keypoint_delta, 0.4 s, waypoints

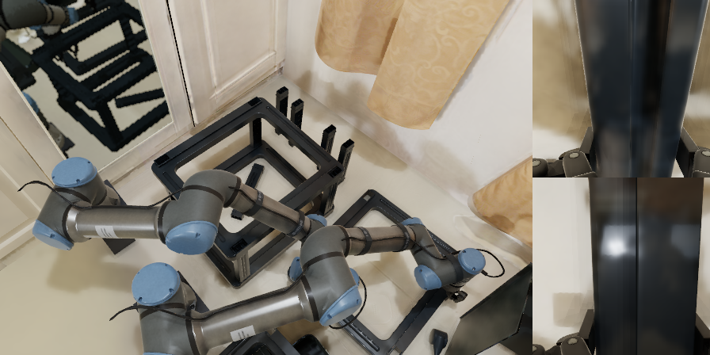R 611 1473 485, 3 100 3, 71 0 -71, 63. L 158 1473 498, -25 94 24, -71 -1 -71, 57. Camera 1494, 0 84 55, 100 0 0

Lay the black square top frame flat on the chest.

R489447492529500472472500529 L492443495529501528471501471
